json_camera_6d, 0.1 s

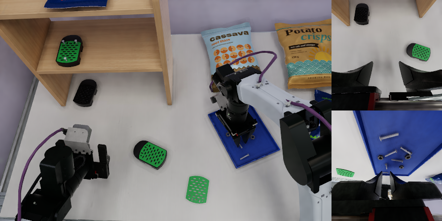R 229 91 858, 12 55 83, 90 -41 14, 23. L -211 132 815, 17 -46 87, 99 9 -14, 82. Camera 852, -8 -46 -88
{"right": {"position": [0.229, 0.091, 0.858], "rotation": [-0.417, -0.727, 0.546, 0.900, -0.412, 0.140], "gripper": 0.023}, "left": {"position": [-0.211, 0.132, 0.815], "rotation": [0.017, -0.885, -0.465, 0.986, 0.092, -0.139], "gripper": 0.082}}

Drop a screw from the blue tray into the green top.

{"right": {"position": [0.223, 0.083, 0.871], "rotation": [-0.481, -0.702, 0.525, 0.869, -0.461, 0.180], "gripper": 0.018}, "left": {"position": [-0.211, 0.132, 0.815], "rotation": [0.018, -0.885, -0.465, 0.986, 0.092, -0.138], "gripper": 0.082}}
